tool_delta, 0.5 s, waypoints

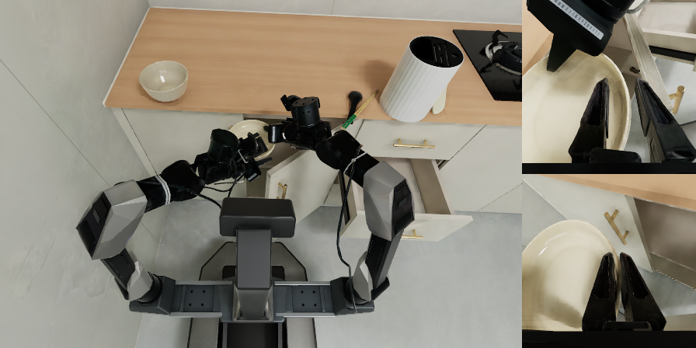R 36 606 548, -61 49 62, 79 38 48, 9. L 29 608 454, 73 40 56, 46 33 -82, 27. Camera 836, 2 84 54, 100 -3 0

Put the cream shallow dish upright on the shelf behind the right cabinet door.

R500500500500500500491 L499500501500500501473
